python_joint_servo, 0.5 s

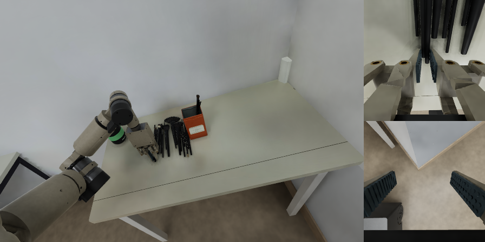R joints 117 -88 68 83 -11 -59 -154, 449 -434 -202, 41 -2 -91, -1 -100 2, 76. L joints 7 68 -52 -83 -54 117 -70, 512 463 21, -7 -5 -100, 54 -84 0, 12. Base. Head 32 50. Camera 297 22 624, 51 49 -70, 47 -85 -25
right.servo_j([2.048, -1.541, 1.185, 1.443, -0.187, -1.035, -2.684])
right.gripper.move(0.076)
left.servo_j([0.125, 1.179, -0.906, -1.446, -0.939, 2.043, -1.226])
left.gripper.move(0.012)
base.move(0.000, 0.000, 0.000)
head.move(0.558, 0.870)

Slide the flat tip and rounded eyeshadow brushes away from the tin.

left.servo_j([0.299, 1.188, -0.871, -1.897, -1.010, 2.154, -1.606])
left.gripper.move(0.000)
